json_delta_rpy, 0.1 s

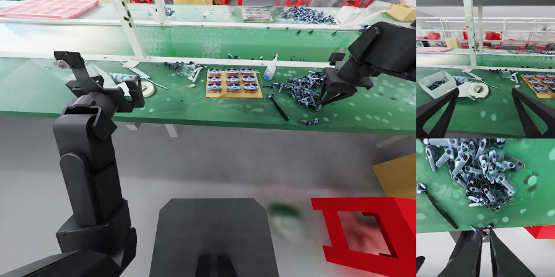R 531 -339 62, -1 1 -100, -16 -99 -1, 12. L 530 264 142, 100 -1 -8, -1 -100 0, 99. Base. Camera 217 27 368, 50 0 -87, 0 -100 0

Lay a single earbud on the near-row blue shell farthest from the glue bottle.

{"right": {"position": {"x": 6.0, "y": 27.0, "z": -3.2}, "rotation": {"roll": 0.1, "pitch": 0.4, "yaw": 7.3}, "grip": 0.06}, "left": {"grip": 0.98}}
